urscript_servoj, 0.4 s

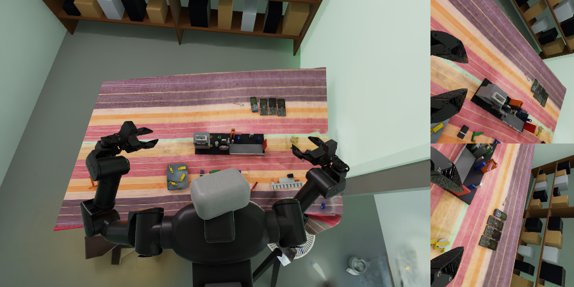R joints 3 -6 -47 -130 31 48 93, 380 -439 249, 76 32 -56, 38 -93 -1, 92. L joints -4 51 18 -136 1 70 -82, 417 294 333, 41 -54 -73, -84 -54 -7, 46. Camera 66 0 1286, 30 0 -96, -5 -100 -2
servoj([0.0540, -0.1113, -0.8131, -2.2759, 0.5461, 0.8442, 1.6181]) # right
rq_move(0) # right
servoj([-0.0747, 0.8934, 0.3179, -2.3806, 0.0093, 1.2144, -1.4366]) # left
rq_move(129) # left

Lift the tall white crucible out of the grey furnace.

servoj([-0.1980, 0.9328, 0.1661, -2.3604, 0.0299, 1.2264, -1.4261]) # left
